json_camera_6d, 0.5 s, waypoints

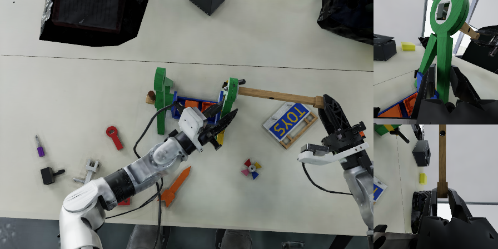R 264 -43 672, -36 -90 23, 0 -24 -97, 18. L 91 -35 741, 78 -61 10, 60 70 -39, 22. Camera 834, 0 -24 -97
{"right": {"position": [0.264, -0.043, 0.672], "rotation": [-0.933, 0.350, -0.090, 0.002, -0.243, -0.970], "gripper": 0.018}, "left": {"position": [0.091, -0.035, 0.741], "rotation": [-0.164, -0.365, -0.916, 0.598, 0.702, -0.387], "gripper": 0.022}}

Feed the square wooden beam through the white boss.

{"right": {"position": [0.251, -0.045, 0.672], "rotation": [-0.929, 0.358, -0.092, 0.002, -0.243, -0.970], "gripper": 0.000}, "left": {"position": [0.091, -0.035, 0.741], "rotation": [-0.164, -0.365, -0.916, 0.598, 0.702, -0.387], "gripper": 0.000}}
